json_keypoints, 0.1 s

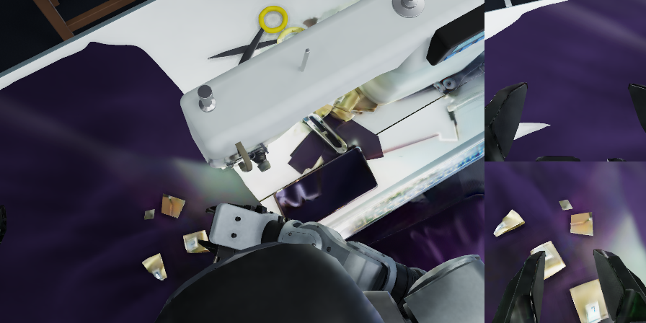R 190 14 62, 55 62 -56, 74 -67 0, 39. L 347 294 107, 74 -28 -61, -33 -94 4, 82. Camera 108 4 723, 21 -11 -97, -47 -88 0
{"right": {"points": [123.7, -60.4, 129.2, 168.4, 33.2, 62.1, 212.2, -6.1, 62.2]}, "left": {"points": [258.6, 327.2, 180.6, 330.6, 245.6, 108.9, 363.7, 341.7, 105.0]}}

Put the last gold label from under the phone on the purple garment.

{"right": {"points": [118.0, -68.4, 129.6, 161.9, 25.2, 61.7, 206.4, -14.5, 62.0]}, "left": {"points": [258.6, 327.2, 180.8, 330.5, 245.4, 109.2, 363.8, 341.5, 105.2]}}
